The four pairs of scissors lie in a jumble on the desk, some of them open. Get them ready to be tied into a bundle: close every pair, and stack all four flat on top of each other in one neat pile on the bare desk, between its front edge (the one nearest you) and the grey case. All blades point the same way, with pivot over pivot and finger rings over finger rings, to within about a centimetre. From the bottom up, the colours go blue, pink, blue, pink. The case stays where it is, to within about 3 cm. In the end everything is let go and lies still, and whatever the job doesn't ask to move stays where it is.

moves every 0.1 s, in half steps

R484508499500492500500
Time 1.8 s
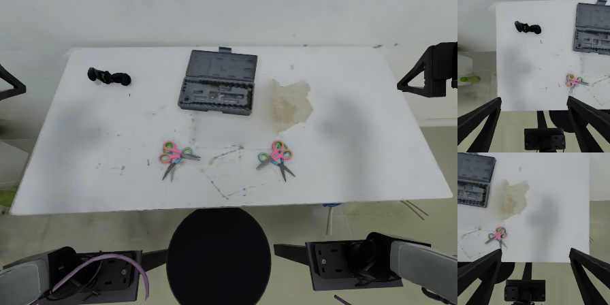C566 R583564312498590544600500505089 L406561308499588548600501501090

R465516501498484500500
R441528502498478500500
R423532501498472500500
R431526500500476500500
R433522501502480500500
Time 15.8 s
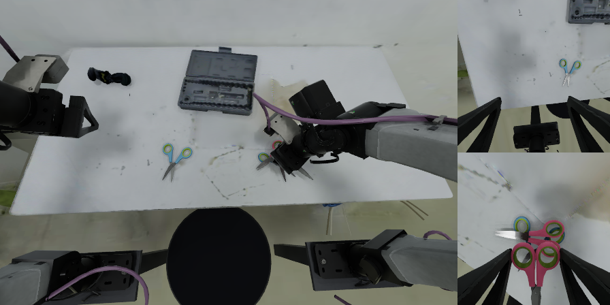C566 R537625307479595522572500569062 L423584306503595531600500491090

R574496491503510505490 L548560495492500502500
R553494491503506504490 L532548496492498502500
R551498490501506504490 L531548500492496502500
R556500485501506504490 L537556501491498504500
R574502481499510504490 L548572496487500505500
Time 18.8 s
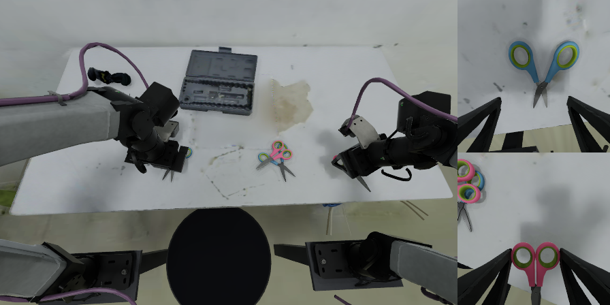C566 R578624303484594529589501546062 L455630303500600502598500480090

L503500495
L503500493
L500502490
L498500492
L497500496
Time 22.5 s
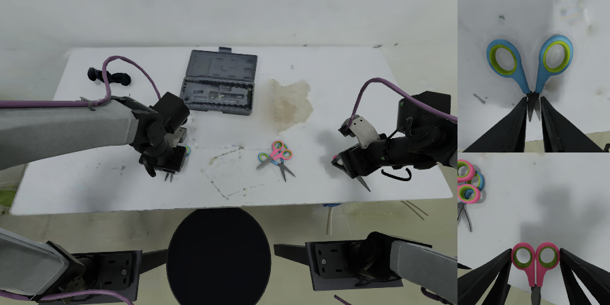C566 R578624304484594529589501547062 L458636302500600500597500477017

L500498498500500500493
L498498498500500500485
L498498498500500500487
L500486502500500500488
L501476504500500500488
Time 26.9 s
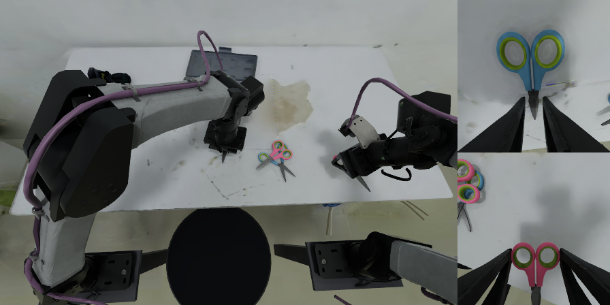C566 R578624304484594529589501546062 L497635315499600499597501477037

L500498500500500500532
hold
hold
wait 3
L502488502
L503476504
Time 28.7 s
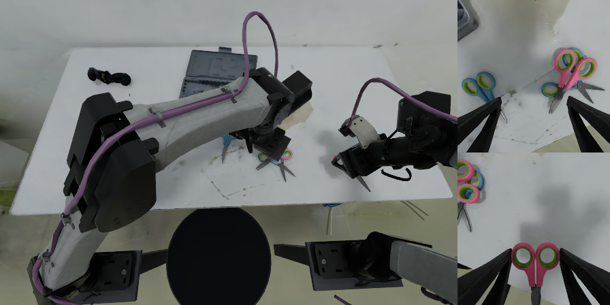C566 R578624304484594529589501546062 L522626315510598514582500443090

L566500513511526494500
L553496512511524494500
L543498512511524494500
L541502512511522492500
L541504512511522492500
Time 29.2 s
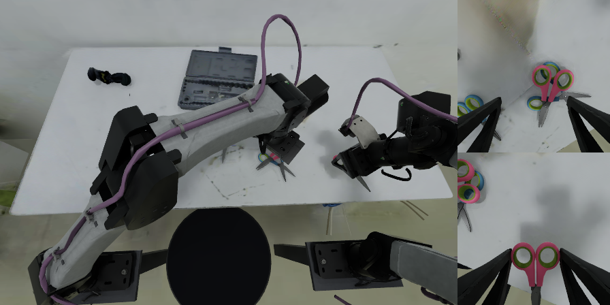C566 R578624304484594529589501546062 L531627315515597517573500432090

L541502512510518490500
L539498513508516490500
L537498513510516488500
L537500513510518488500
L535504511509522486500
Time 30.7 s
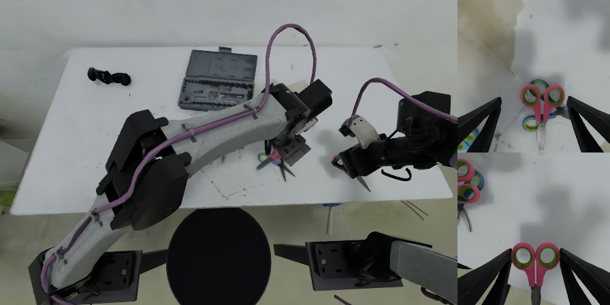C566 R578624304484594529589501546062 L538629317525595520561501421090

L502494500
L502494502
L502494502
L502494502
L502494502
hold
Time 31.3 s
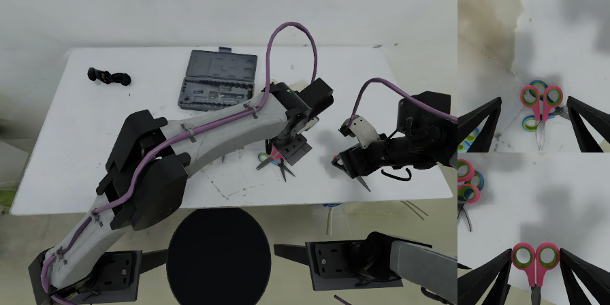C566 R578624304484594529589501546062 L539628317526594520561501421090

hold
L496502499
L498502498
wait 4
L503510495
L508514490500502500500
L510518488
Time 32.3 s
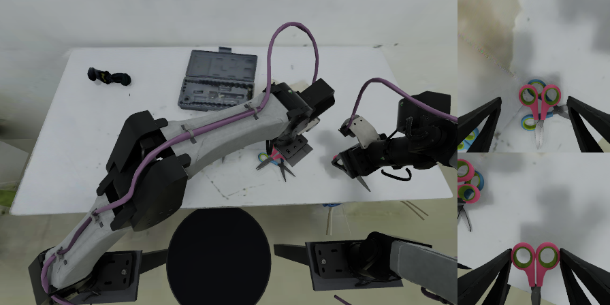C566 R578624304484594529589501546062 L539628316526595520560501420090

L508520490
L505526495
L501530496500500500500
L500534498
L497536496
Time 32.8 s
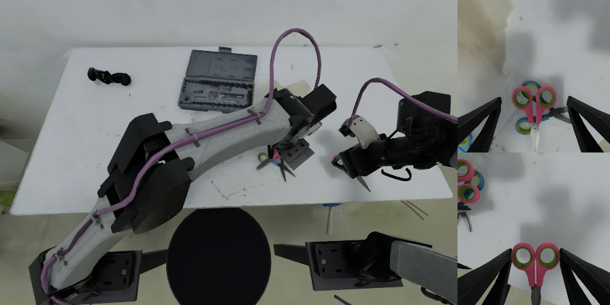C566 R578624304484594529589501546062 L540630315526594520559501419090

L500528498
L500526500
L496526499
L496524501
L496524499
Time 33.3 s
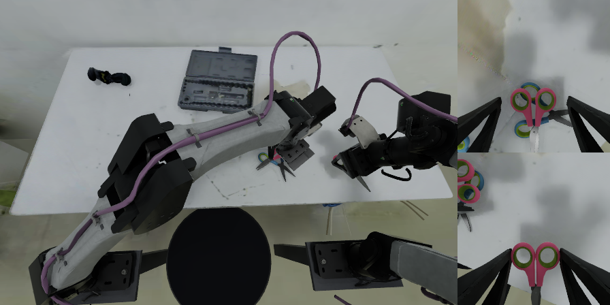C566 R578624304484594529589501546062 L541630315527594521559501419090

L496522499
L496522499
L496520499
L496518499
L496514499
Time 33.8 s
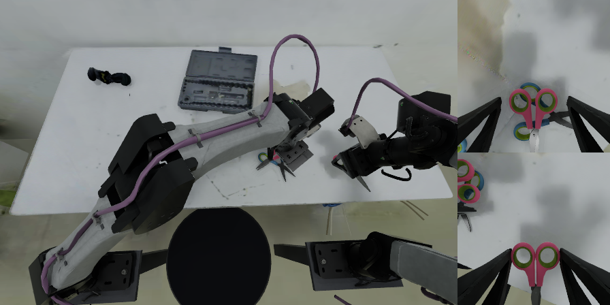C566 R578624304484594529589501546062 L541632315527594520559501419090

L498510498
L500504500
hold
hold
L500496502
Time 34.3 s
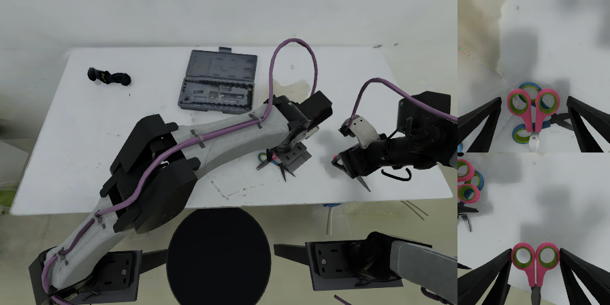C566 R578624304484594529589501546062 L540634315526595520559501420090

L500496502
L500496502
L502494502
L500496502
L500496502
L500496502
L502496502500500500460
L500496502500500500460
L500496502500500500460
L500498500500500500460
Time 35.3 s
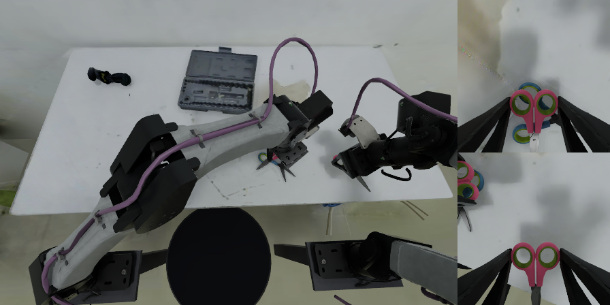C566 R578624304484594529589501546062 L540633315526594520559501420062

L500498500500500500460
L500498500500500500460
L502488502
L505476503
L503460505500496500490
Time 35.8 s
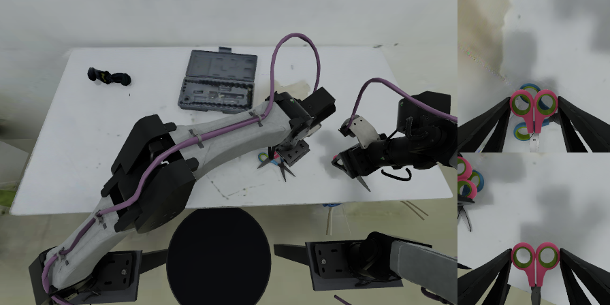C566 R578624304484594529589501546062 L542630315527594520559500420062

L497454505498492502490
L464462501498486502490
L432474497497480505490
L405486495497478507490
L408460510504476497490
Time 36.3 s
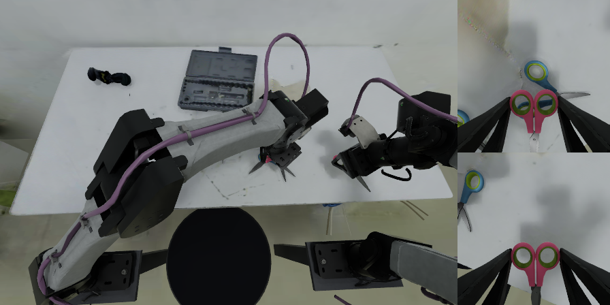C566 R578624304484594529589501546062 L531631312519597516565500424062

L418442527512476487490
R489500504500506500490 L423442532513478485490
R475500509500512500490 L422452530514478487490
R470500512500514500490 L427464525512480489490
R455498519500520500490 L423470522511480492490
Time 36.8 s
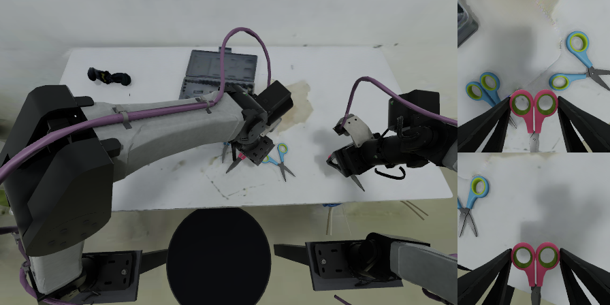C566 R574624304484595529590501544062 L513628314518596521575500433062

R446498527502526498490 L421470522511480492490
R441498532502528498490 L421468522511482492490
R438496539504532499490 L421466522511482492490
R436490549506536499490 L420468520511482492490
R428484557508536498490 L420472516511482492490
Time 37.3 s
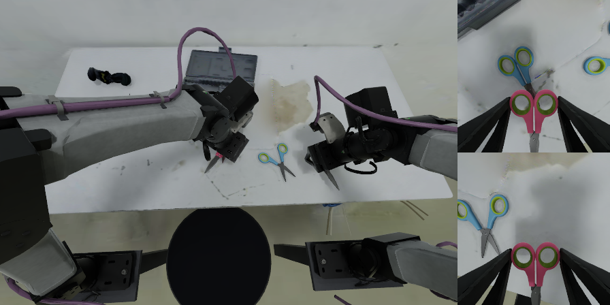C566 R559626307488596526594502535062 L497627316516596523582500442062

R453482550510530500490 L445474513509486494490
R453482548510530500490 L444476513509486494490
R446486545510532500490 L440476514509486494490
R425486552508530498490 L416480509507484496490
R444486544508524500490 L437476511507488496490
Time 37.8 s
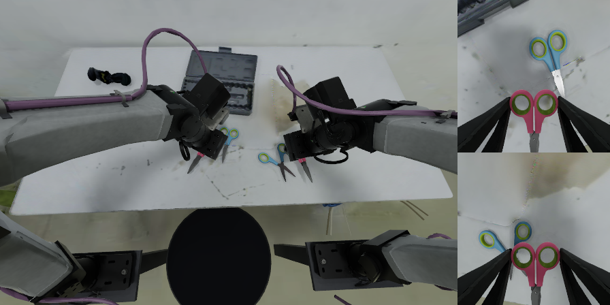C566 R546626313492596528597501523062 L483626317514596525587500451062

R450484545510528500490 L441478510509488496490
R445486542508528498490 L436480509509488496490
R425488545508528498490 L419484504507486496490
R444488536506522499490 L436482509507490496490
R449490533506526499490 L439482510507492496490
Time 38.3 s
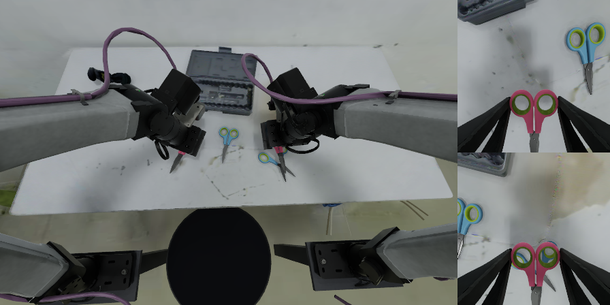C566 R533625319495595531599502512062 L470625319512595528592500460062

R447490533504528497490 L438484506507492496490
R428492539504528497490 L423486501505490497490
R447492529505522497490 L439484502505492497490
R452492526505524497490 L448484504507492496490
R451494528503526495490 L453486501505494497490
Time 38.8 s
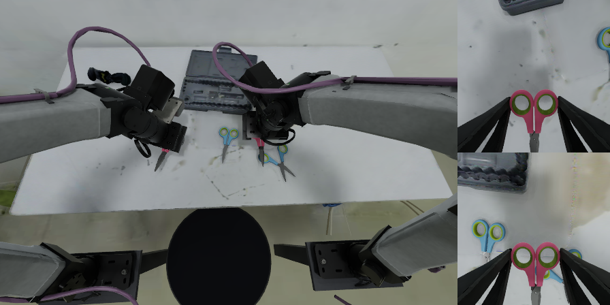C566 R521625325499595531600502499062 L458625320509595529595501468062

R436496535503524495490 L449490498505492497490
R448496527503520495490 L453488499506492499490
R465500517503522493490 L465488499506494499490
R475504515503522493490 L475488499506496499490
R473506518503520493490 L477490498506496499490
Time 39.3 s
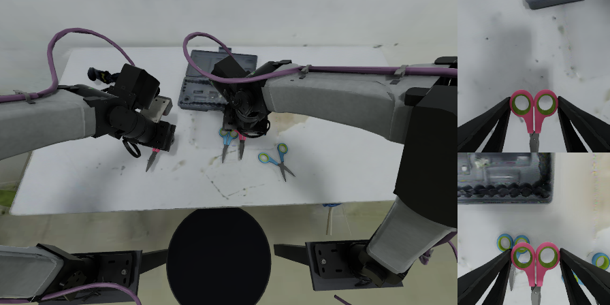C566 R509625329502595531599502488062 L451625320507595530597501474062

R476506515503518495490 L477490496506496499490
R482504512503516495490 L481488496506496499490
R490500510505512495490 L485488497506498499490
R492502510505512493490 L489488496505498497490
R492506510505512493490 L491490496
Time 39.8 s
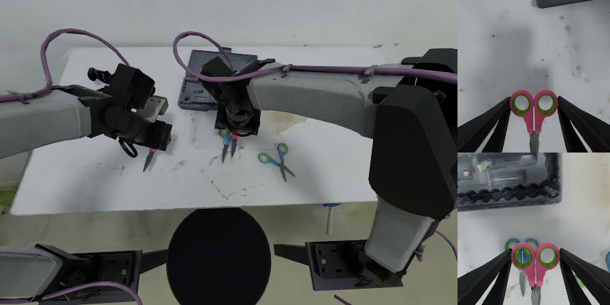C566 R506627331504595530598501481062 L449625320507595530597501476062

R490508510505512493490 L491490496
R490510510505512495490 L493488497
R493506507505510495490 L493488495
R496502509505508495490 L495490497
R500498508505506495490 L498494500
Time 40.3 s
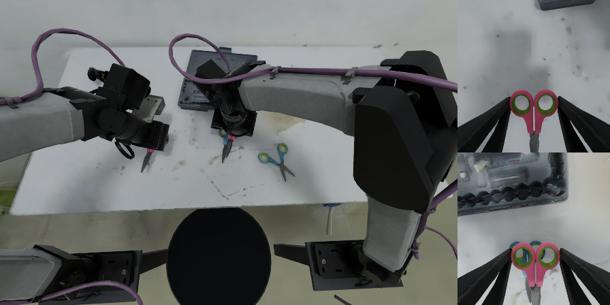C566 R504629332506595530597501476062 L448623320507594532597500477062

R500496508505504495490
R501496506505502495490
R499496506505502495490
R499498506505502495490
hold
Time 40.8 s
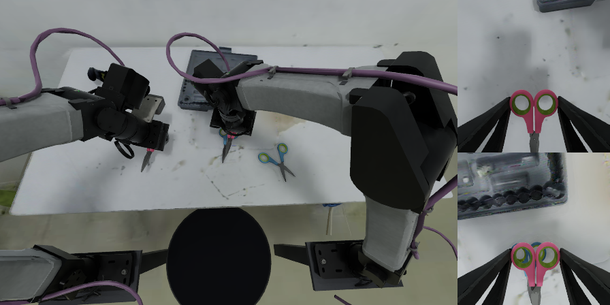C566 R504628332508594532597500475062 L448623320508594533597500476062

hold
hold
hold
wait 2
R491506496498496500490
R484512493498494500490
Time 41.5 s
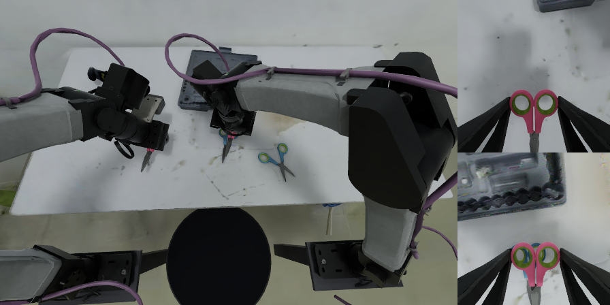C566 R504629332509594532597499475062 L448623320508594533597500476062

R482516491498492500490
R484514491498492502490
R486512493500494502490
R487514495500494502490
R487518495498494502490
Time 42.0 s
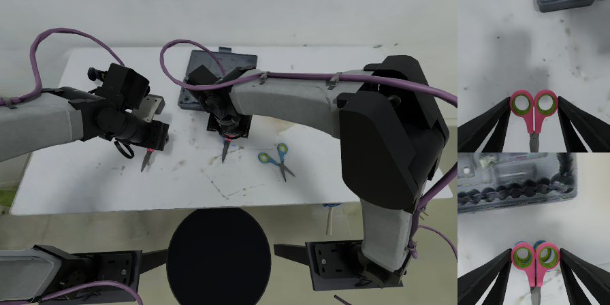C566 R501630331508594533597499477062 L448623320508594533597500476062

R493520493498494500490
R495520495
R497516496
R497514495
R499514494
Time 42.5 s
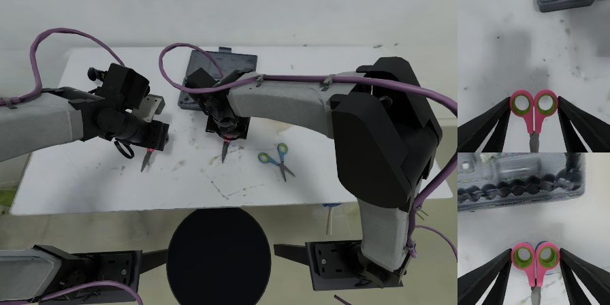C566 R500632331508594533597500477062 L448623320508594533597500476062

R501512494
R501512494
R500514492
R501512494
R499508494
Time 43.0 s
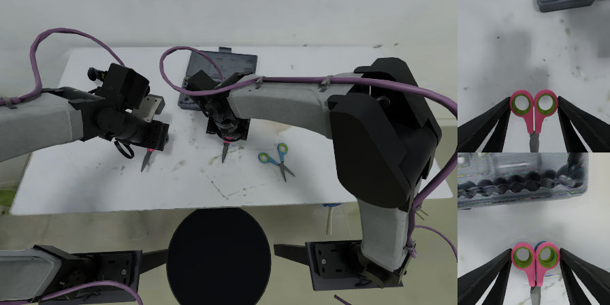C566 R501633331508594533598499479062 L448623320508594533597500476062

R497504496
hold
hold
hold
hold
hold
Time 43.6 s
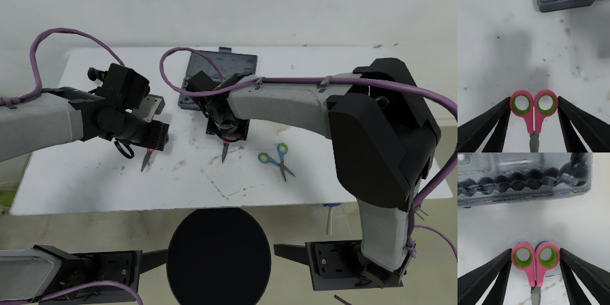C566 R500633331508594532598499479062 L448623320508594533597500476062

R502500498500500500529
R502500498500500500529
R502500498500500500525
hold
R499494504
